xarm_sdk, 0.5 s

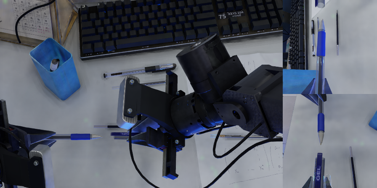R 292 48 99, 3 77 -64, 100 -5 -1, 14. L 290 190 97, 58 -65 -49, -64 1 -77, 9. Camera -5 0 715, 52 5 -85, 1 -100 -6
right.set_servo_cartesian([292.1, 48.0, 99.1, -179.5, -50.2, 87.0])
right.set_gripper_position(135)
left.set_servo_cartesian([289.5, 189.7, 97.1, -122.6, -23.8, -123.5])
left.set_gripper_position(88)

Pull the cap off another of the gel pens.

right.set_servo_cartesian([299.3, 45.4, 40.7, -180.1, -50.6, 88.0])
right.set_gripper_position(0)
left.set_servo_cartesian([288.0, 187.5, 97.7, -122.2, -24.3, -124.9])
left.set_gripper_position(0)
